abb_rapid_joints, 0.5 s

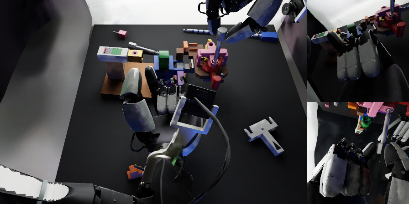R joints -8 -71 94 82 -45 -129, 474 -79 167, -58 63 -51, -73 -69 -2, 14, tips 40 91 66, 43 51 71, 23 74 4, 38 72 -10, 49 71 -26. L joints 46 -92 52 -66 -74 -84, 419 60 136, 73 65 20, 62 -51 -60, 28, tips 34 -100 74, 34 -44 76, 17 -76 7, 31 -76 -4, 42 -80 -24. Camera 138 46 463, 56 0 -83, -4 -100 -3
T_ROB_R: MoveAbsJ [-7.8,-70.9,93.6,81.5,-45.1,-128.9], vmax, fine, tool0;
T_ROB_R: g_MoveTo 14.3;
T_ROB_R: Set_thumb [40.0,91.3,65.7];
T_ROB_R: Set_index [42.9,50.8,70.7];
T_ROB_R: Set_middle [23.0,74.3,4.5];
T_ROB_R: Set_ring [38.0,71.8,-9.5];
T_ROB_R: Set_little [49.4,70.5,-26.0];
T_ROB_L: MoveAbsJ [46.1,-91.6,52.1,-65.8,-74.1,-84.1], vmax, fine, tool0;
T_ROB_L: g_MoveTo 28.4;
T_ROB_L: Set_thumb [33.8,-99.6,74.4];
T_ROB_L: Set_index [34.4,-44.3,75.9];
T_ROB_L: Set_middle [17.2,-76.4,7.4];
T_ROB_L: Set_ring [31.0,-75.6,-3.8];
T_ROB_L: Set_little [42.3,-79.5,-24.2];

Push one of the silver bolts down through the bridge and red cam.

T_ROB_R: MoveAbsJ [-8.8,-71.3,94.0,82.8,-45.0,-130.1], vmax, fine, tool0;
T_ROB_R: g_MoveTo 0.0;
T_ROB_R: Set_thumb [40.1,91.8,65.8];
T_ROB_R: Set_index [42.9,50.6,70.7];
T_ROB_L: g_MoveTo 33.9;
T_ROB_L: Set_thumb [33.9,-98.8,74.2];
T_ROB_L: Set_index [34.4,-44.8,75.7];
